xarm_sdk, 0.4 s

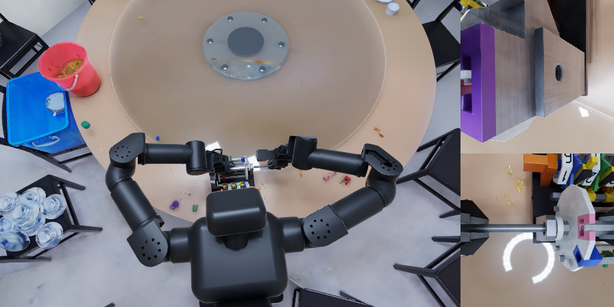R 320 -206 142, 0 25 -97, 100 0 0, 11. L 320 -16 141, 0 -49 -87, 100 1 0, 20. Camera 10 4 1258, 33 -1 -94, -9 -100 -2
right.set_servo_cartesian([320.2, -206.5, 142.5, -179.9, -14.3, 89.7])
right.set_gripper_position(89)
left.set_servo_cartesian([320.3, -16.0, 141.3, -179.9, 29.5, 90.5])
left.set_gripper_position(160)

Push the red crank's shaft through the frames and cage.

right.set_servo_cartesian([320.1, -177.2, 143.3, -180.0, -14.5, 90.2])
right.set_gripper_position(0)
left.set_servo_cartesian([319.9, -16.0, 141.3, -179.9, 29.5, 90.5])
left.set_gripper_position(0)
